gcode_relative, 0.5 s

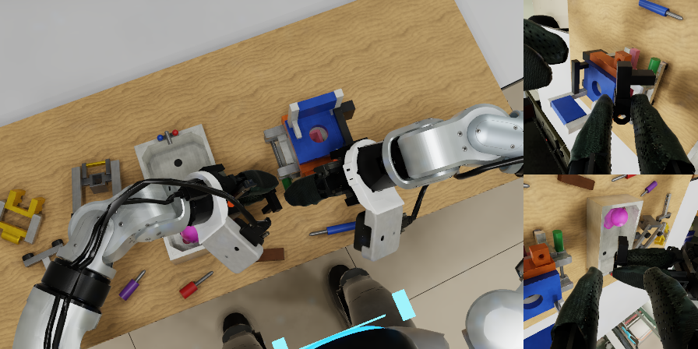R 227 -35 227, 20 60 -77, -6 80 60, 32. L 261 4 189, 5 -76 -65, -6 64 -76, 12. Camera 85 78 951, 24 -10 -97, -38 -92 0

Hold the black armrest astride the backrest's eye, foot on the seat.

T1 G91 G1 X0.0 Y0.0 Z0.0 A0.0 B0.0 C0.0 S31.9
T2 G91 G1 X-0.5 Y-4.9 Z13.1 A-2.0 B-1.1 C0.2 S0.0
